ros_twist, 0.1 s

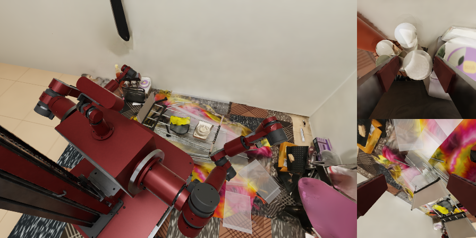R 497 -451 377, 16 4 -99, -88 46 -13, 92. L 647 634 130, 38 26 -89, 57 -82 0, 56. Camera -117 -401 1295, 46 33 -82, 58 -82 0

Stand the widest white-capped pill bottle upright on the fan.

right_twist: {linear: {x: 0.000, y: 0.000, z: 0.000}, angular: {x: 0.00, y: 0.00, z: 0.00}}
right_gripper: {position: 0.092}
left_twist: {linear: {x: 0.000, y: 0.000, z: 0.000}, angular: {x: 0.00, y: 0.00, z: 0.00}}
left_gripper: {position: 0.049}
